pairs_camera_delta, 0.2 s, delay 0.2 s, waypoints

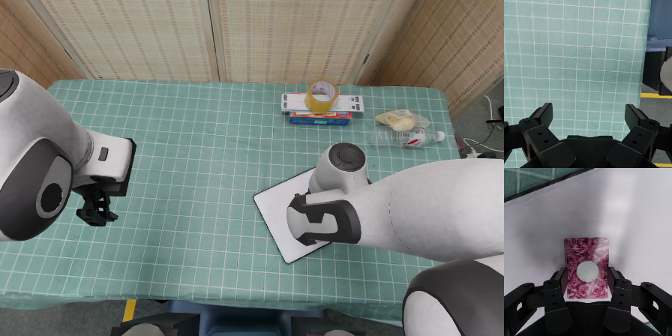R 183 106 859, 1 39 92, -99 12 -4, 48. L -272 54 590, -1 41 91, -3 91 -41, 85. Camera 863, 0 -39 -92

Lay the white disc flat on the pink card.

R: position x=+1 y=+3 z=-2 rotation rx=-0.3 ry=-0.3 rz=-0.1 grip=+6
